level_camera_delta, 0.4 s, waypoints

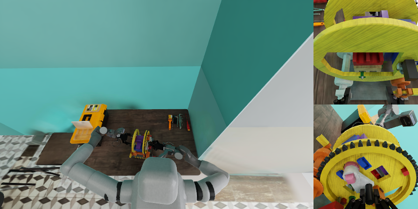R -68 1018 398, -93 14 34, 8 -83 55, 15. L -252 1041 445, 80 59 -6, -10 4 -99, 63. Camera 1192, -1 77 64, 100 1 0

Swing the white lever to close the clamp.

R500490495532500496485 L500500500500500500499
